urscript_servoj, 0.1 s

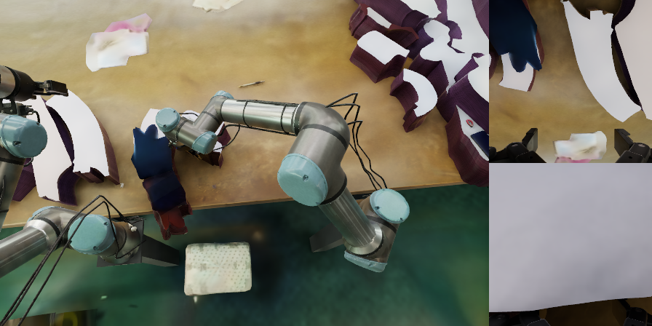R joints 145 -49 76 -117 -96 -92, 331 188 54, 9 -6 -99, -54 -84 0, 75. L joints 72 -127 113 -104 -81 -16, 375 529 430, 49 0 -87, -1 100 0, 87. Camera -180 3 1058, 41 -3 -91, -9 -100 -1
servoj([2.5281, -0.8560, 1.3288, -2.0489, -1.6749, -1.6069]) # right
rq_move(37) # right
servoj([1.2560, -2.2113, 1.9654, -1.8166, -1.4199, -0.2865]) # left
rq_move(0) # left

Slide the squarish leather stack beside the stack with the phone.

servoj([2.5296, -0.8513, 1.3233, -2.0474, -1.6748, -1.6090]) # right
rq_move(36) # right
